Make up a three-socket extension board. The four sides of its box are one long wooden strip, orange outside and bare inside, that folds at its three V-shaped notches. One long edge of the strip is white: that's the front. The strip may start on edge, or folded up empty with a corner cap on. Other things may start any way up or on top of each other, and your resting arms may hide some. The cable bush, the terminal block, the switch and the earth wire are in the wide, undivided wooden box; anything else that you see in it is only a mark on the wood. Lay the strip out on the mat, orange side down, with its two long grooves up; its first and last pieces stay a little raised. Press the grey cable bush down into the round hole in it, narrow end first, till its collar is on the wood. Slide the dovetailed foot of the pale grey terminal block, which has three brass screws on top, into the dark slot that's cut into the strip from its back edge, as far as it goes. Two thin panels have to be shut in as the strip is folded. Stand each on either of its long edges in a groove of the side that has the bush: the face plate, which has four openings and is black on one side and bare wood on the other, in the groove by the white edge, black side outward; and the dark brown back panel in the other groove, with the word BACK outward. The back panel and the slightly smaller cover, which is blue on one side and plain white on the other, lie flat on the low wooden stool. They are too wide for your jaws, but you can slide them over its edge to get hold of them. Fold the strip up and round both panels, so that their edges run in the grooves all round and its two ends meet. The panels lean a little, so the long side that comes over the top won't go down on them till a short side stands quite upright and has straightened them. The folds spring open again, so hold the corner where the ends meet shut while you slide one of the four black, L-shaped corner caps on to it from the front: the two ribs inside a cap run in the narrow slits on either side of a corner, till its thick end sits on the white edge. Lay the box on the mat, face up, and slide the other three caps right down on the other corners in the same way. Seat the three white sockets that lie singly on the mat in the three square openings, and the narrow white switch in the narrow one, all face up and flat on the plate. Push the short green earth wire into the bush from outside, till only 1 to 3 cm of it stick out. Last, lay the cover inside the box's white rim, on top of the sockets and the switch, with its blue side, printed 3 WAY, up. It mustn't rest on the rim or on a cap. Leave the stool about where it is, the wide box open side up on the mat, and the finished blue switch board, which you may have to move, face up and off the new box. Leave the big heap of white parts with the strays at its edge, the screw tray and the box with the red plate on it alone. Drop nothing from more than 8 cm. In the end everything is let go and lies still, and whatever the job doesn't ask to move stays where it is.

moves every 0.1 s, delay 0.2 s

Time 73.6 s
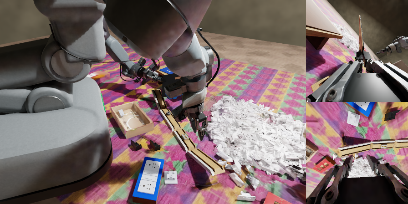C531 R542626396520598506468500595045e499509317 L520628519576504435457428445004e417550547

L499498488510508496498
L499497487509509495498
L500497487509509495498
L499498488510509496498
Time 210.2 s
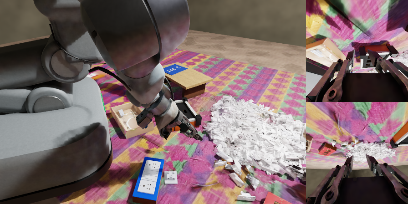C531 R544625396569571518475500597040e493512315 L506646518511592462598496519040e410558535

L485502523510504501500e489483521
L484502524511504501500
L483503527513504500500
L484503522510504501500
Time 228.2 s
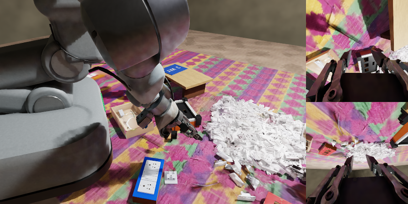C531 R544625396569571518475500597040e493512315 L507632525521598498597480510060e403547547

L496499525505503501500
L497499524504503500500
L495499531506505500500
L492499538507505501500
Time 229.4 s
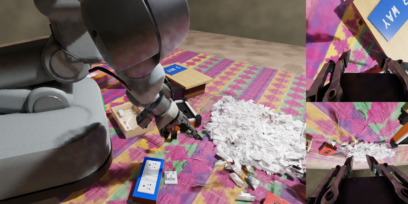C531 R544625396569571518475500597040e493512315 L501630562520596517597482487066e399532559

L493500525505503501500
R494501510499502503500 L495500525505503500500
R487501521499504505500 L494500530506504501500
R486497531501505505500 L491499537507504502500
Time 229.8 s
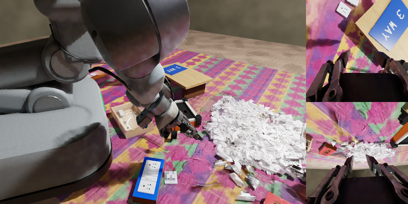C531 R542626396567572515477501597040e493514316 L499629574522595524596483479069e397527561

R491498520501503504500 L494500524504503501500
R492498520501503503500 L494500525504503500500
R489499521499505504500 L494500531506505500500
R485498530500505506500 L490500537507505502500e495494501
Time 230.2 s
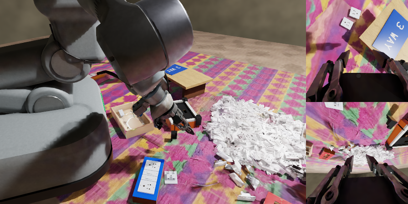C531 R538626405564576511483500599040e496521321 L498628586523593530595485473069e396524562

R492497520501503503500 L492501524504503502500e497499500
R492499521501503503505e499520513 L494500525504503500505
R486502524499506506505e500528521 L495500531506505500505
R481503532500507507500 L491500538507504501500
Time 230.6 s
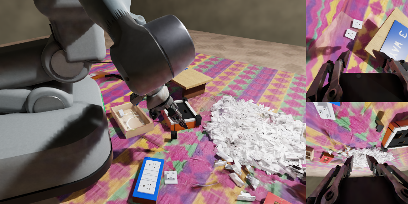C531 R533626414559580508489499599041e498529328 L496628598525590535593488465070e395521563

R490502521500504504500 L493501524504503501500
R492505516500504504500 L498507524505503501500
R491508515499506505500 L503514528506505501500
R489508523500505505500 L502519531506505501500
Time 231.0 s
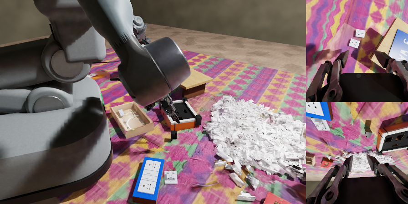C531 R526628424552585503496499600044e499539336 L494628611526587542591492459073e396520564

R495505513500503503500 L499512521504502501500
R498508508499503503500 L503518514503501501500
R498513507499505504500 L512526513504503501500
R496514511500505504500 L512532514503503501500
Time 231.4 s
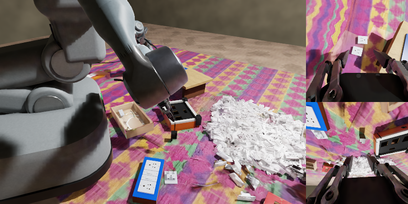C531 R523630431547588501501498600044e499544343 L495633620528584546589496454073e399525563

R498510505499503502500 L507521512
R497517504499503503500 L506518512502501501500e515518491
R497523504499504504500 L509520511503502500500e517520490
R498523504499504504500 L508522507
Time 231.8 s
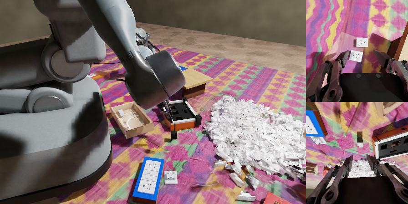C531 R521636435542591498507499600044e499549349 L501643626529582550587500450073e407534559

R498519503499504503500 L505516510502500501500
R499511501 L503508506
R500508500 L503507503
R502508499e506497502 L504508505
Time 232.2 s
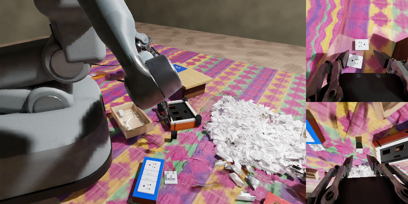C531 R520643436538592495511500599044e498551352 L503650628529581551586500449073e412539556

R502508499e507497502 L505508504
R504506499 L503507503
R503506500 L503507503
R502506500500500501500 L503507503
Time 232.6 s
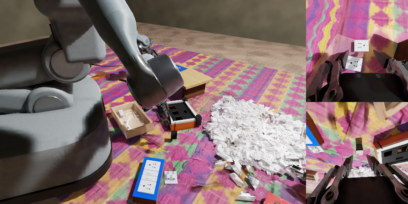C531 R521646436538592495512500599044e499551354 L505653629529581551586501449073e417541555

R501506500 L503507503
R503504500 L502505502
R502502500 L500503500
Re505497501
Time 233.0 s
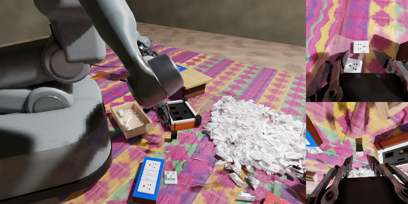C531 R521648436537593495512501599044e499551354 L506655630529581551586501449073e419542554

Re505497501
R502500500
hold
hold
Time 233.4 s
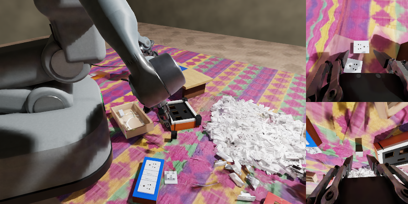C531 R521648437537593495512500599044e500551354 L506655631529581551586501449073e420542554

hold
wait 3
R502506499
R504511499
R504512498
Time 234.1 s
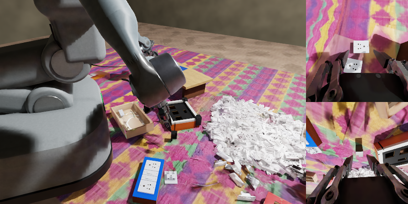C531 R522649437537593496512500599044e500551355 L506655630529581551586501449073e420542554

R500507500
R499506500
R499507501
R500509499
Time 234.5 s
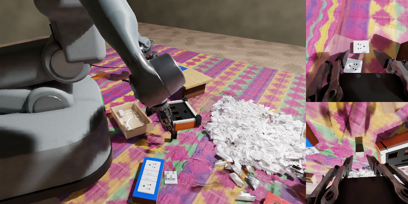C531 R524652436538592495512500599044e500551355 L506655630529581551586501449073e420542554

R500509499e505499504
R500508499e505498504
R502504501
R501502501500500500460
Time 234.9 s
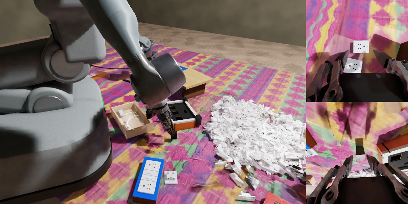C531 R524655436537593495512501599044e501551356 L506655630529581551586501449073e420542554

R499501501500500500460
R499500501500500500468
R499500501500500500473
R499500501500500500473
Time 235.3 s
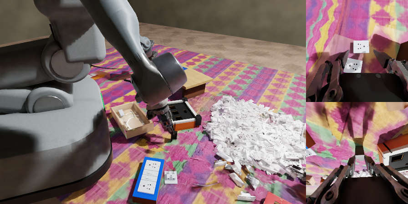C531 R525656436537593495512501599028e501551356 L506655630529581551586501449073e420542554

R499500501500500500473
hold
hold
hold
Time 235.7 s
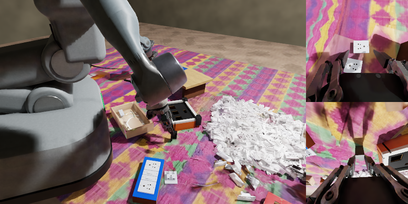C531 R524656436537593495512500599028e502550356 L506655630529581551586501449073e420542554

hold
R500484500500496500490
R500469501500493500490
R502469505501487500490
R501477509501482500490
R501484506501481500490
R501486506501481500490
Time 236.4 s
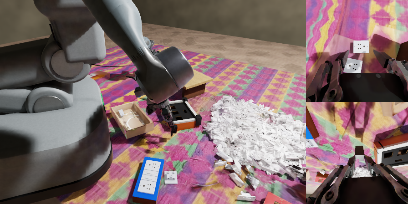C531 R524647437537593500498501600028e505546352 L506655630529581551586501449073e420542554

R502487504500481499490
R501488506501481499490
R501489506501481500490
R501489504500481500490
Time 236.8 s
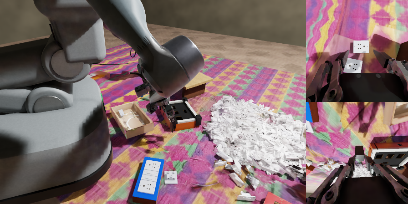C531 R524641439536593512467501594028e509539347 L506655630529581551586501449073e420542554

R502489505500481500490
R501490506501481500490
R502491506501482500490
R501492505500482500490
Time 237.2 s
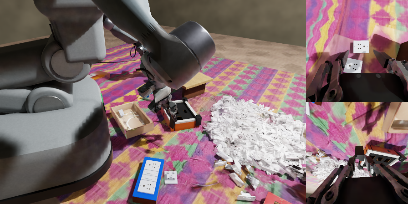C531 R524638441531593522441500581028e512532343 L506655630529581551586501449073e420542554

R501492507500481500490
R501493507500481500490
R502494507500482499490
R503496506500482499490
